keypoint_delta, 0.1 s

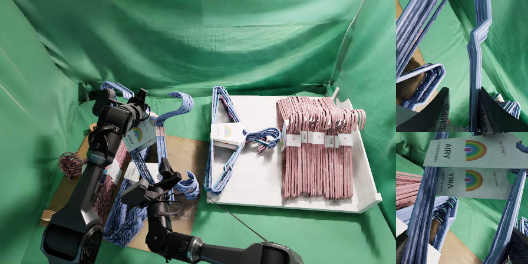R -185 688 320, -23 19 96, 82 -49 29, 79. L -236 612 487, -10 69 71, 53 -57 63, 25. Camera 910, -7 84 54, 100 8 0

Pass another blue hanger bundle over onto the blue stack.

R500500500535479512468519488 L501502502487514484513486516
